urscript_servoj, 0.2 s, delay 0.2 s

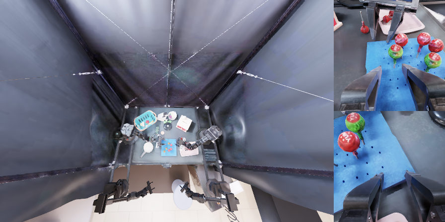R joints 35 9 50 89 -45 -42, -79 -101 35, 35 71 -61, 91 -42 2, 31. L joints -14 16 53 -10 -51 2, -84 25 68, -11 -94 -32, -99 10 3, 31. Camera -252 44 1246, 44 -3 -90, 0 -100 3
servoj([0.6132, 0.1560, 0.8666, 1.5510, -0.7846, -0.7283]) # right
rq_move(127) # right
servoj([-0.2527, 0.2737, 0.9328, -0.1831, -0.8953, 0.0353]) # left
rq_move(127) # left

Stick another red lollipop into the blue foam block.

servoj([0.5681, -0.0486, 0.9768, 1.4802, -0.6127, -0.5556]) # right
rq_move(48) # right
servoj([-0.3681, 0.2496, 1.0049, -0.5272, -0.8241, 0.1804]) # left
rq_move(130) # left
